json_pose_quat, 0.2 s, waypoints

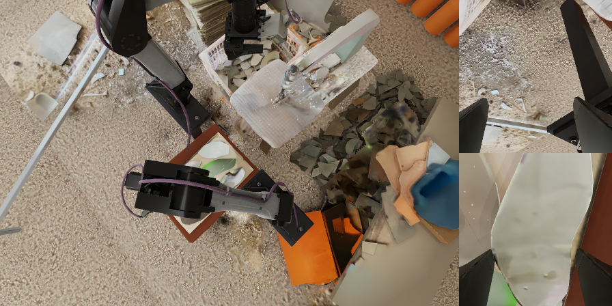R -203 66 -168, -8 2 -100, -6 100 2, 65. L 209 198 132, 6 -9 -99, -75 -66 1, 68. Camera -91 -108 747, 12 13 -98, 74 -68 0
{"right": {"position": [-0.203, 0.066, -0.168], "rotation": [0.038, 0.028, -0.999, -0.010], "gripper": 0.065}, "left": {"position": [0.209, 0.198, 0.132], "rotation": [0.028, 0.910, -0.411, 0.046], "gripper": 0.068}}

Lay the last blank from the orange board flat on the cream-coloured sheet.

{"right": {"position": [-0.192, 0.074, -0.174], "rotation": [0.040, 0.018, -0.999, -0.005], "gripper": 0.023}, "left": {"position": [0.209, 0.199, 0.132], "rotation": [0.029, 0.908, -0.415, 0.047]}}
